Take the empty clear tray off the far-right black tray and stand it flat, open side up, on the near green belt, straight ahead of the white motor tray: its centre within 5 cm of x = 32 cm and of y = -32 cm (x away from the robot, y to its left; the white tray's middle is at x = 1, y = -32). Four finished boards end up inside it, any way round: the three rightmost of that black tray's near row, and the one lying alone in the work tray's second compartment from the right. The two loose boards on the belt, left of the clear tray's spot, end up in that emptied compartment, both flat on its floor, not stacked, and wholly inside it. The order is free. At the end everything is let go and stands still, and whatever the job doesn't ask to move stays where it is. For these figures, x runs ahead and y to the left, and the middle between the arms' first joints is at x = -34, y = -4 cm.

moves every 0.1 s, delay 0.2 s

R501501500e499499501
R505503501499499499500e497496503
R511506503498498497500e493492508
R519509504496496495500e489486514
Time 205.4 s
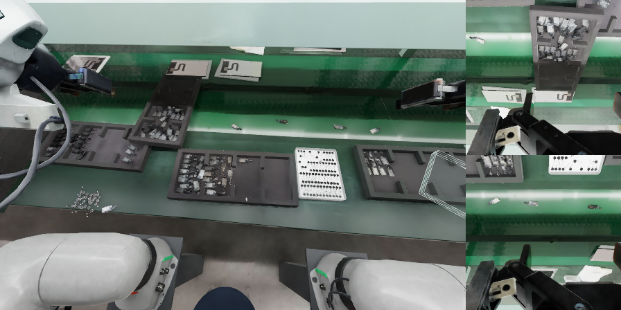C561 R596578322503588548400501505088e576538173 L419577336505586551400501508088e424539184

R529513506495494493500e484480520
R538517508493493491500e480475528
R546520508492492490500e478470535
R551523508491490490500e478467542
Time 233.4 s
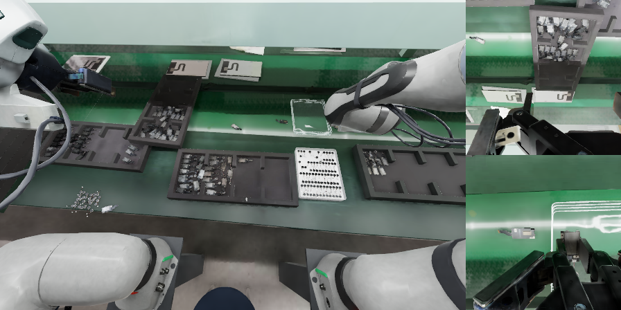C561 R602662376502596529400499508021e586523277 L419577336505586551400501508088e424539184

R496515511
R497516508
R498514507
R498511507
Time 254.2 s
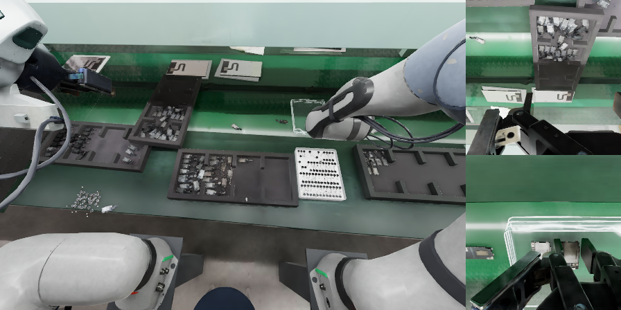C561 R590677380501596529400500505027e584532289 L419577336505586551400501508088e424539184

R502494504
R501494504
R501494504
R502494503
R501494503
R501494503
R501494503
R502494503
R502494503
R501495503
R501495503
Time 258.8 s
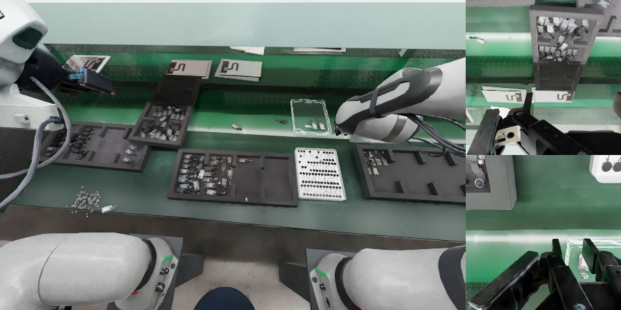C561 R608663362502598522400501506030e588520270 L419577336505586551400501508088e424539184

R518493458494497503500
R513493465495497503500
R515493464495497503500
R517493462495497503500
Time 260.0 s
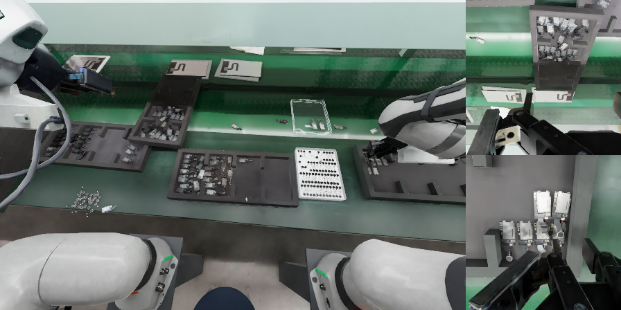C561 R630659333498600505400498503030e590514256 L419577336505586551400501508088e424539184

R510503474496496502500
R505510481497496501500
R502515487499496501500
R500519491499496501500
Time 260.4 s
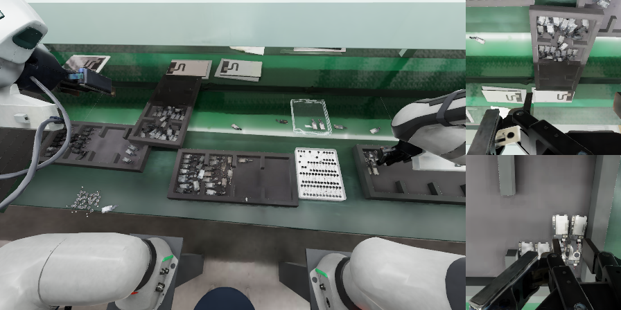C561 R635660326497600501400497502030e591514254 L419577336505586551400501508088e424539184

R501521494500497501500
R502521496500497501500
R503519496500497501500
R502515497500497501500
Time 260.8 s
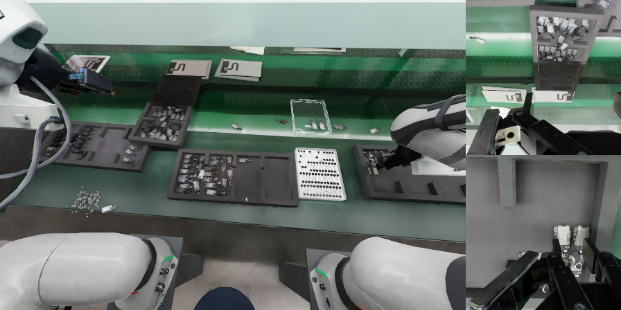C561 R635663323497600499400497501030e592515256 L419577336505586551400501508088e424539184

R502513498500497501500
R502513499501497501500
R502514500501497501500
R502513499
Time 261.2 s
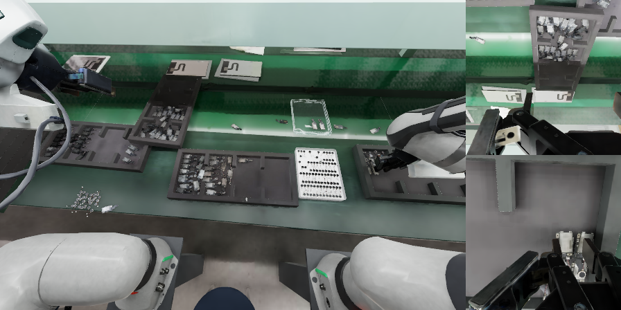C561 R636666322497600499400497501030e594516258 L419577336505586551400501508088e424539184

R501511499
R501508500
R501506500
R501505500
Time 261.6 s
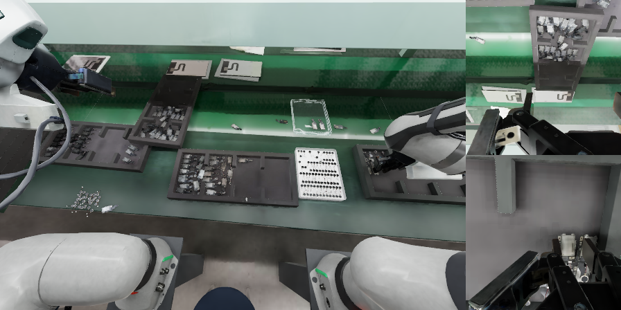C561 R636668322498600499400498500030e595516260 L419577336505586551400501508088e424539184

R501505500
R501505500
R501505500
R500505501
R499504502
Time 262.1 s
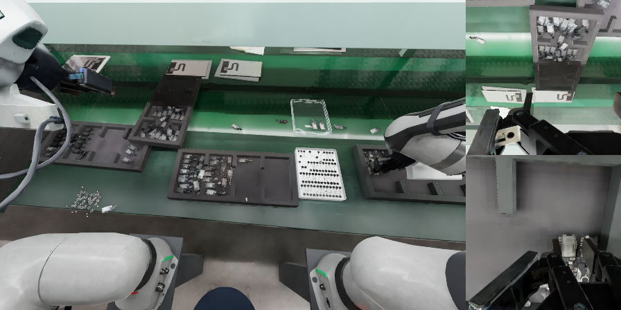C561 R636669322498600499400498500030e595516260 L419577336505586551400501508088e424539184

R498502503
R497501503
R497500504
R497500504
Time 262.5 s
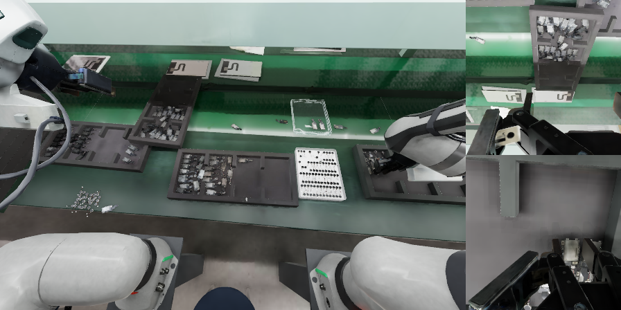C561 R637670321497600499400497499030e596517261 L419577336505586551400501508088e424539184

R497500504
R497500504
R497500504
R498500503
R499500503
hold
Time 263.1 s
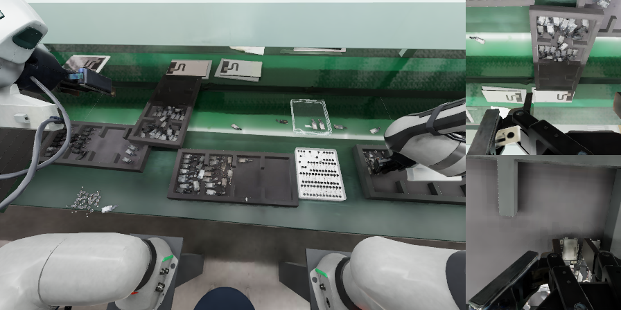C561 R636670322497600499400497499030e596517261 L419577336505586551400501508088e424539184

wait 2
R501500502500502500500
R502500503500503500500
R501502503500503500500
R501503502
R500505501
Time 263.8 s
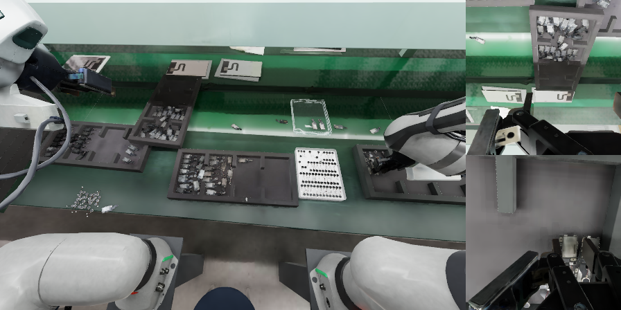C561 R636670322497600500400497499030e596517261 L419577336505586551400501508088e424539184

R500506501
R500506501
R500506501
R500505501
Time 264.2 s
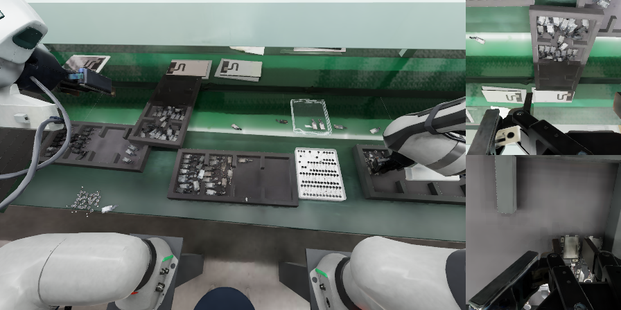C561 R637671323496600500400496500030e597518262 L419577336505586551400501508088e424539184

R500504501
R499504501
R499505501
R499506501
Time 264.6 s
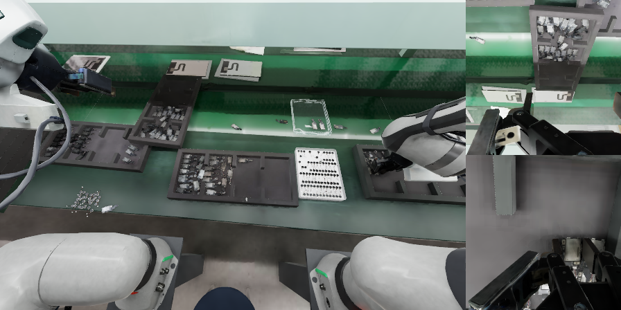C561 R637672323496600500400496500030e597518263 L419577336505586551400501508088e424539184

R499507501
R499508501
R499509501
R499509501
R499509501
R499509501
R499509501
R499509501
R499509501
R499509501
R499509501
R502508500
R505506500
R505506500
R506505500
R508505499499499500500
R508505499499497500500
R508505499499495500500
R507505499499494500500
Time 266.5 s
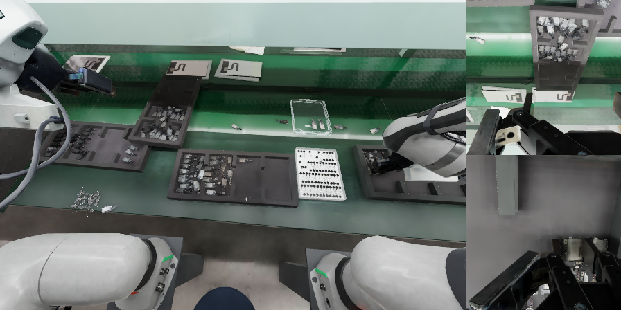C561 R637672323496600500400496501030e598518263 L419577336505586551400501508088e424539184

R505504498499494500500
R503504499499495500500
R501505498499497500500
R499505498
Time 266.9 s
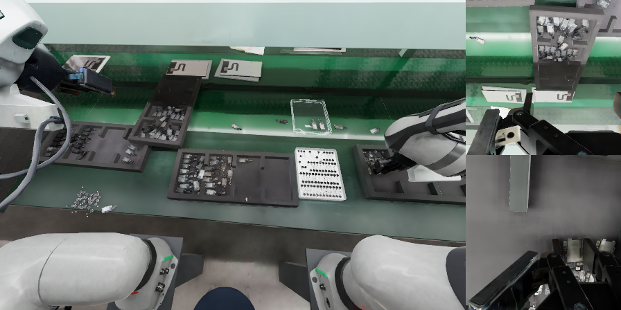C561 R639673323497600500400497495030e599519264 L419577336505586551400501508088e424539184

R498505498
R498505498499499500470
R498505498499499500470
R498505498499499500471
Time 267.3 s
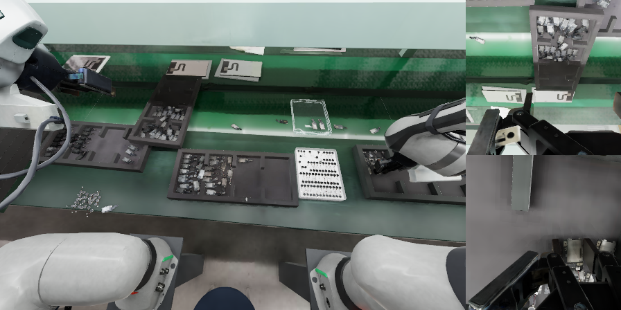C561 R639673323497600500400497494030e599519264 L419577336505586551400501508088e424539184

R497505498499499500479
R497505498499499500479
R497505498499499500479
R497505498
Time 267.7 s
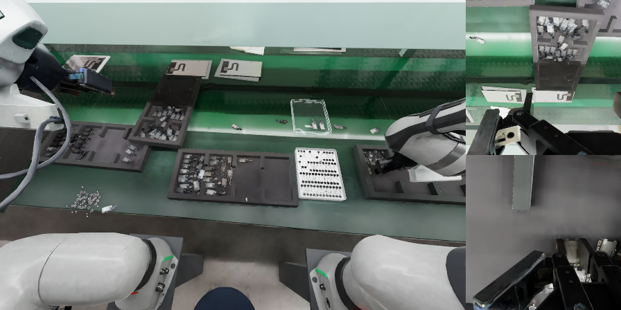C561 R640673323497600501400497494021e599519263 L419577336505586551400501508088e424539184

R497505498
R497505498
R497505498
R497505498
R497505498
R497505498
R497505498
R497505498
R497505498
R497505498
R497505498
R497482498
R496459499
R491451505
R486446510501500499490
R477458518503501499490
R468472523504503498490
R462485527504504499490
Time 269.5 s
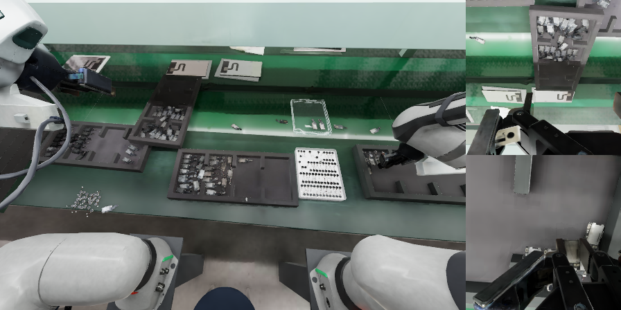C561 R638664326496600501400496492021e595516259 L419577336505586551400501508088e424539184

R468492519503504499490
R469495520504505499490
R470497523505505499490
R467498527506506499490
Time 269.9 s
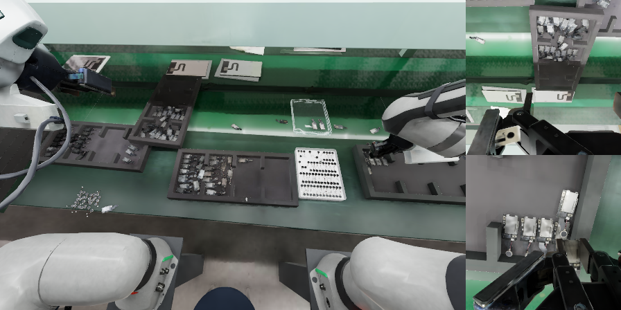C561 R630660335497600505400497492021e591515258 L419577336505586551400501508088e424539184

R473499521504505500490
R471501523504505500490
R471501526504505500490
R468501532505505499490
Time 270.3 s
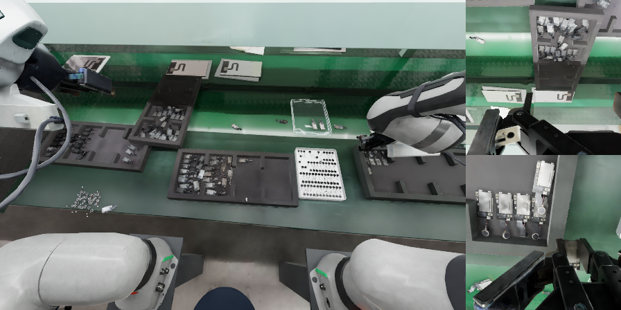C561 R621660342498599510400498495021e590515259 L419577336505586551400501508088e424539184

R474500526504505500490
R473501529504504500490
R473501531505505499490
R470501536506505499490
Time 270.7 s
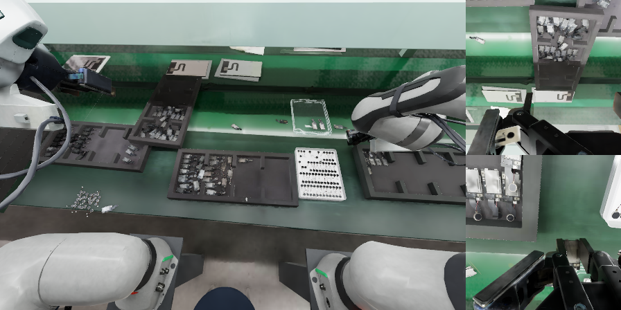C561 R614660349498599515400499497021e589516262 L419577336505586551400501508088e424539184

R476500528504504499490
R475501529504503499490
R475500531504503499490
R472500535505504498490
